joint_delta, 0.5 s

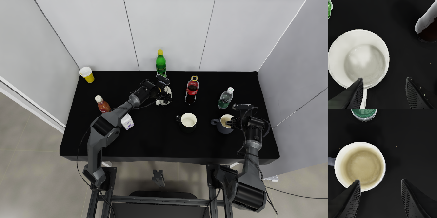R joints -21 62 -47 0 53 -17, 236 -390 148, 44 -12 -89, -9 -99 10, 45. L joints -40 117 -105 0 51 -4, 417 -26 114, 36 -32 -87, -58 -81 6, 48. Camera -120 -35 977, 47 2 -88, -1 -100 -2

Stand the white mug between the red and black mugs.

R497494487499497496501 L502546458497481499501
